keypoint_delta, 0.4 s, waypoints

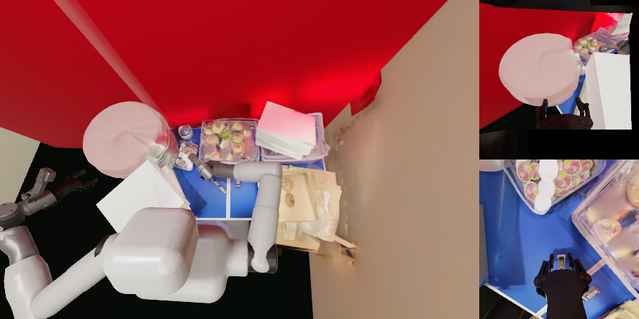R -213 1076 247, -18 97 16, 68 0 74, 35. L -702 792 173, 41 61 68, 85 0 -52, 72. Camera 1126, -1 95 31, 100 1 0

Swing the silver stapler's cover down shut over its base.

R499500499512501513490501489
